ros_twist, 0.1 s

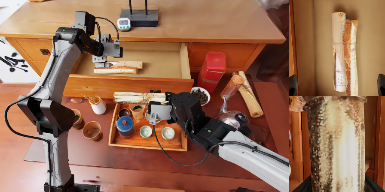R 336 -56 198, 81 33 -48, 51 1 86, 48. L 553 204 234, 57 -29 -76, -80 -1 -60, 91. Camera 13 -1 698, 56 6 -83, 6 -100 -3

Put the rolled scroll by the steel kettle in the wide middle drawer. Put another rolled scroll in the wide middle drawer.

right_twist: {linear: {x: 0.000, y: 0.000, z: 0.000}, angular: {x: 0.00, y: 0.00, z: 0.00}}
right_gripper: {position: 0.038}
left_twist: {linear: {x: -0.143, y: -0.051, z: 0.073}, angular: {x: -0.13, y: 0.15, z: -0.06}}
left_gripper: {position: 0.092}
